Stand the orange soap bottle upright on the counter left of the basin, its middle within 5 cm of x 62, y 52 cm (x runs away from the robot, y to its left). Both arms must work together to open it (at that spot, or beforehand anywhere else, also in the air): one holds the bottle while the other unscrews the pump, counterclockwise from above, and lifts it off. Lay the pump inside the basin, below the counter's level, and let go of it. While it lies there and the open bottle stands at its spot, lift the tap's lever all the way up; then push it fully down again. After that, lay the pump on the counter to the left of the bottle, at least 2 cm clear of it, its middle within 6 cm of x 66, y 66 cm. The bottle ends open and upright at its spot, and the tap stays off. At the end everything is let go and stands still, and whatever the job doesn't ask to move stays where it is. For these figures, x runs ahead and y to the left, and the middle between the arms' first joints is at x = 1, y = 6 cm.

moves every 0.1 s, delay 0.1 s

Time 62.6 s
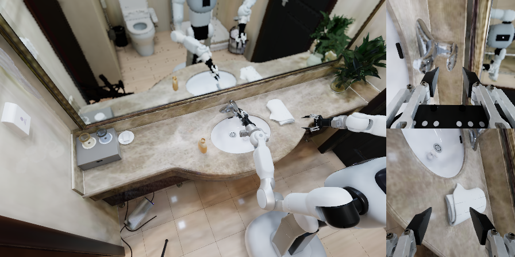C556 R683762437451571551492438578064e803691369 L584776474474526593507597475043e606762312

L498503511
L499502512e487492511
L500502510e484492509
L496502507
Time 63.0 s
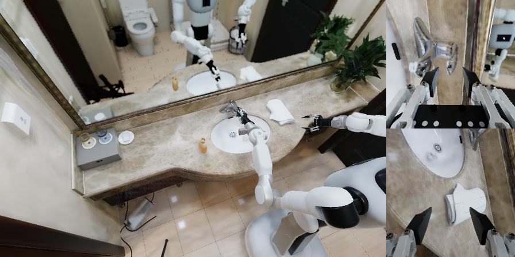C556 R683762437451571551492438578064e803691369 L583777478474526593507597475043e604760316

L498502507
L499501508
L501501509e492493508
L502500506e492495505
